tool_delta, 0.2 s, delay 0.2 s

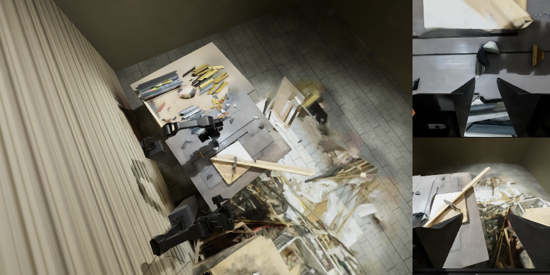R 142 1014 -163, 71 64 29, 39 -2 -92, 86. L 47 1219 307, 19 95 -23, -83 3 -56, 41. Camera 1340, 0 97 24, 100 0 0

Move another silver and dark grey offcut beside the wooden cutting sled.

R500500500500500500500 L496487518499501500502
